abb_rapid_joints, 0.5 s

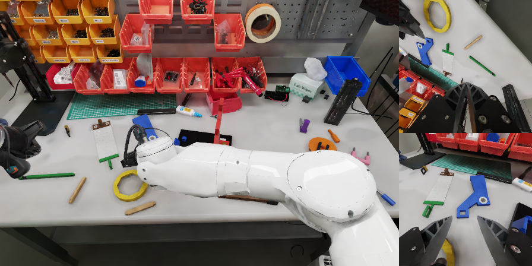R joints 8 -98 -19 -72 131 16 -42, 533 270 54, 60 43 -68, 58 -82 -1, 49. L joints -130 -20 115 -107 5 -32 -69, 404 483 204, 46 15 -87, -67 70 -24, 0. Camera 85 38 672, 67 7 -74, 10 -99 0
T_ROB_R: MoveAbsJ [7.8,-97.8,-19.0,-72.1,131.1,16.2,-41.5], vmax, fine, tool0;
T_ROB_R: g_MoveTo 49.5;
T_ROB_L: MoveAbsJ [-129.7,-19.9,115.3,-107.4,4.5,-31.9,-69.0], vmax, fine, tool0;
T_ROB_L: g_MoveTo 0.0;

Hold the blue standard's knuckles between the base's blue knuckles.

T_ROB_R: MoveAbsJ [6.8,-99.3,-20.1,-70.4,129.2,15.9,-39.5], vmax, fine, tool0;
T_ROB_R: g_MoveTo 49.3;
T_ROB_L: MoveAbsJ [-128.3,-20.8,114.8,-107.3,4.4,-31.8,-67.9], vmax, fine, tool0;
